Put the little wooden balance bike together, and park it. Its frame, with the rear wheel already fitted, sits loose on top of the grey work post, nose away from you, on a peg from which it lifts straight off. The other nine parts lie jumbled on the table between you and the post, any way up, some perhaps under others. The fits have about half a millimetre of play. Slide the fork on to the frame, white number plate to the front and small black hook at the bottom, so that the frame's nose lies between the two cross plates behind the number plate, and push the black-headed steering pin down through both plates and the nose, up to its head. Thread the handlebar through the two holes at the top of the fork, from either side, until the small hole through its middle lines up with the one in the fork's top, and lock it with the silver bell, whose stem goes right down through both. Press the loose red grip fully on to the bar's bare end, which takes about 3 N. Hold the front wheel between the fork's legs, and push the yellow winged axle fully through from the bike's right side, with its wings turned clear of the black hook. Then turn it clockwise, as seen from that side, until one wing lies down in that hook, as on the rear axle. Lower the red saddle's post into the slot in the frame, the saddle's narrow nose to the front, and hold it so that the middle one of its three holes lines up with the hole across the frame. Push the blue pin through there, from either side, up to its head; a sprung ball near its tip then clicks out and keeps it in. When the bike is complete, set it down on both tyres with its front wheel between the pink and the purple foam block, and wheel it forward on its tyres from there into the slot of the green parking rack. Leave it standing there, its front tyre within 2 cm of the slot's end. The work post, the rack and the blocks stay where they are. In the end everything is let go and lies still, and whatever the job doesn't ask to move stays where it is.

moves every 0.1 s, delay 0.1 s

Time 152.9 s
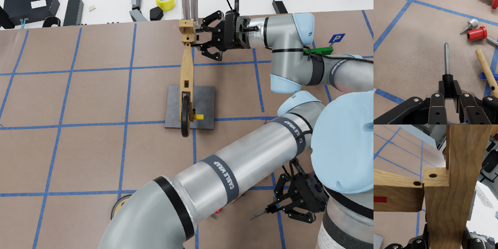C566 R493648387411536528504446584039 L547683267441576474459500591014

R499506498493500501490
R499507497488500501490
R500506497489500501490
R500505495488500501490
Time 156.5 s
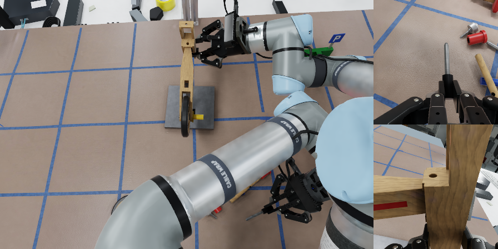C566 R492652381410540520505464593039 L541684266439573471458500591014

L388504475486489520490
L375501466484488523490
L401499471487491518490
L400495464486491518490
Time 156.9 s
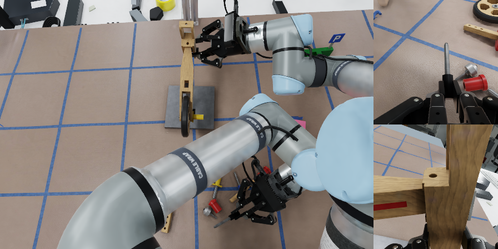C566 R492652381410540520505464593039 L515685261431558457449503586014

L402492460486491517490
L403489456485491517490
L412488457486492516490
L431489464489493512490
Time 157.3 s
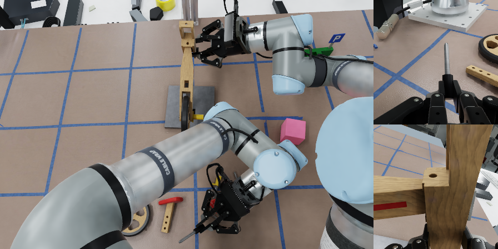C566 R492652381410540520505464593039 L492683251427542446443505582014

L454492475493496508490
L473494485496497505490
L486497492498499502490
L493498497
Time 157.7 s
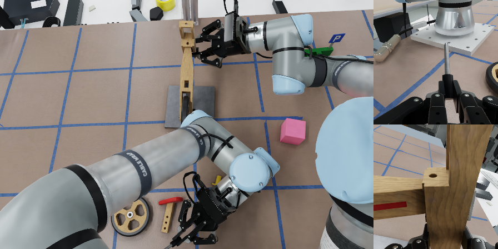C566 R492652381410540520505464593039 L481681245427534441439506579014

L497499499
L498499500
hold
L500500501
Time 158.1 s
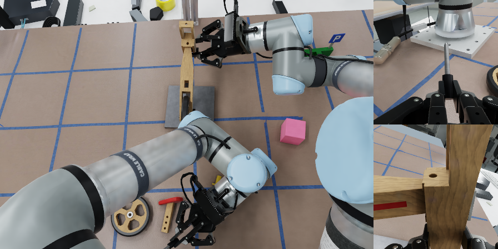C566 R492652381410540520505464593039 L481681245427534441439506579014

L502503504503500498490
L505507509507500495490
L509512516512500492490
L514516523518500488490
L518518531523500485490
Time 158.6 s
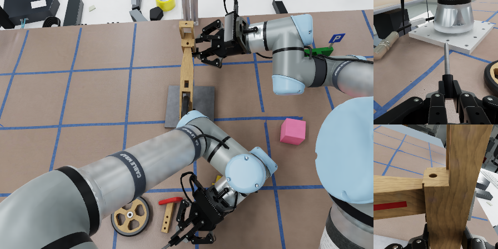C566 R492652381410540520505464593039 L482683247428541444440504580014

L524518540528500481490
L529515548532500479490
L535510556535499476490
L540502564538498474490
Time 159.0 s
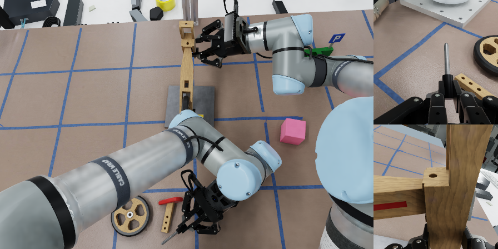C566 R492652381410540520505464593039 L487687257436564456440494580014

L543492570541498473490
L546481574543497471490
L547468577544496471490
L547456577544495470490
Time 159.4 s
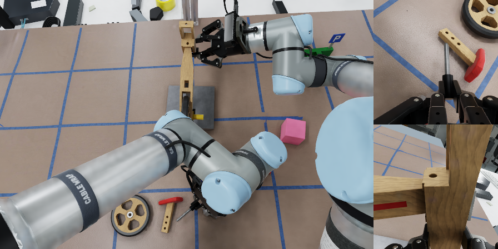C566 R492652381410540520505464593039 L498686274455587482436482575014

L545443575544494470490
L541433571543493469490
L536424566541492470490
L531419559539492471490
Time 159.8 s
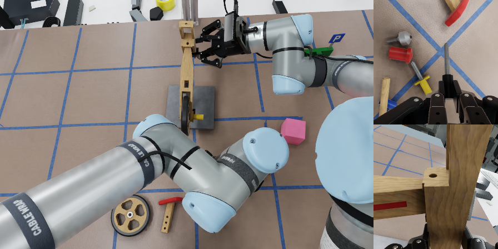C566 R492652381410540520505464593039 L508672292478597515427474563014

L525416552536492473490
L519418543533493475490
L514423535529493477490
L509431527524494480490
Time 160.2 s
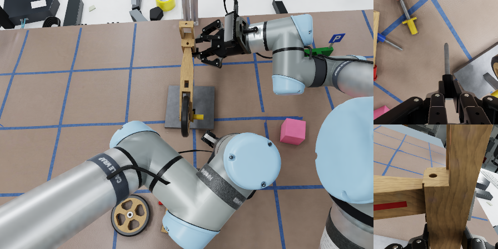C566 R492652381410540520505464593039 L514653304498591542417475550014

L506443520519495484490
L503458514514497488490
L502473508509498492490
L501484505505499496490
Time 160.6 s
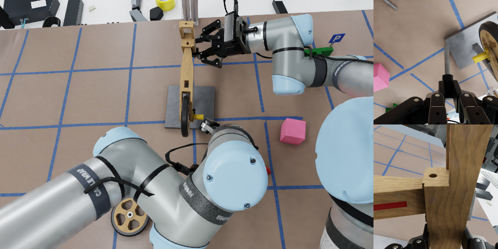C566 R492652381410540520505464593039 L515640309507583555413478544014

L501492502502499498490
L501496501
L501498501
hold
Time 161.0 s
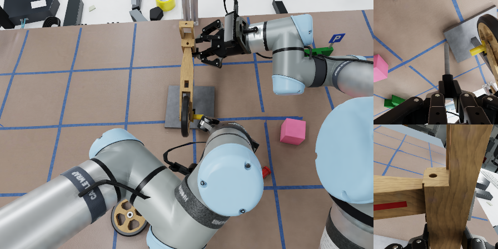C566 R492652381410540520505464593039 L515638309508582557412479543014

hold
hold
hold
hold
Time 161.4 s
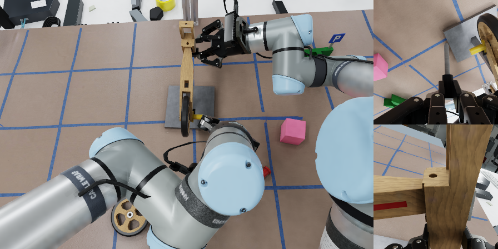C566 R492652381410540520505464593039 L516638310508582557412479542014

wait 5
L500500503501500499490
L500497513503499497490
L499493528507497495490
L496489545511494492490
L492483562515492489490
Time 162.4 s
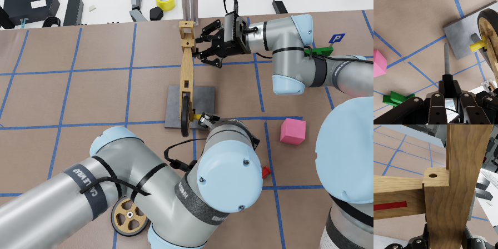C566 R492652381410540520505464593039 L516637314509580560411480541014

L486477576519489486490
L480471586523487484490
L472467590525486483490
L464465591527485483490
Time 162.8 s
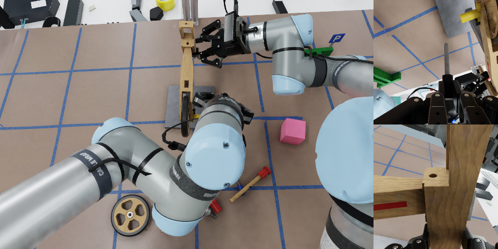C566 R492652381410540520505464593039 L513632332512568573406485529014

L457464587527485483490
L452464579527486484490
L449466569526487486490
L451469558523488488490
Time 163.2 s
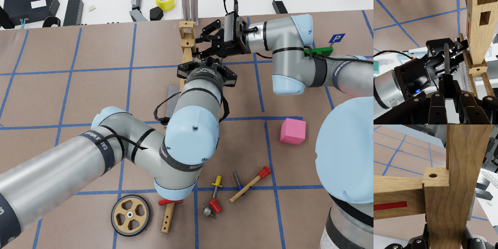C566 R492652381410540520505464593039 L503623352511548587401494515014

L456475545519490491490
L466481532515492493490
L477487520510495496490
L486492511506497497490
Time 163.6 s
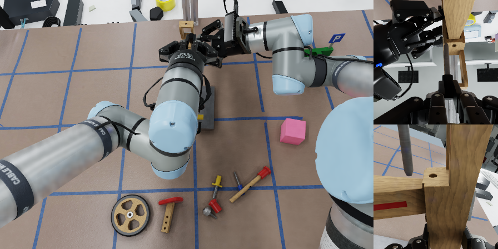C566 R492652381410540520505464593039 L493618363507534594400499507014

L492495506503498499490
L496497503
L498498502
L498499501
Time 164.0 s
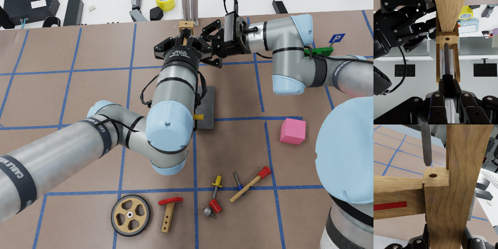C566 R492652381410540520505464593039 L492617364506531595400500506014

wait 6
L500502502
L500504504
L500507505
L501508505
